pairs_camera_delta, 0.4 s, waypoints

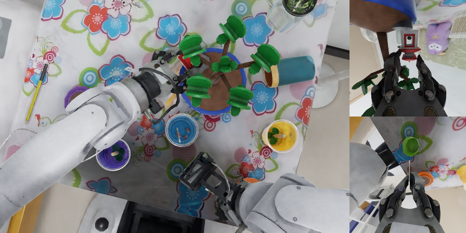R 101 173 720, -25 14 96, 65 -71 27, 2. L 34 -129 729, 73 -54 43, -61 -79 4, 36. Camera 849, 2 -6 -100

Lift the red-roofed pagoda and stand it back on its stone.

R: position x=+17 y=-20 z=-9 rotation rx=+12.5 ry=-9.6 rz=-8.2 grip=-2 | L: position x=-29 y=+6 z=-9 rotation rx=+0.4 ry=+0.3 rz=+3.6 grip=-11
